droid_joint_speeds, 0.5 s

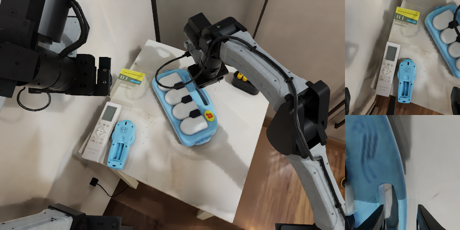R joints 34 148 142 -76 1 6, 434 -15 57, 12 7 -99, 47 -88 -1, 31. L joints -17 78 98 -83 -7 -14, 277 248 307, 47 -1 -88, -2 -100 1, 98. Camera 14 52 709, 43 4 -90, 4 -100 -2

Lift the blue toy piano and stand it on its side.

[0.00, 0.01, -0.11, 0.12, 0.00, 0.00, 0.69, 0.00, 0.00, 0.00, 0.00, 0.00, 0.00, 0.00]
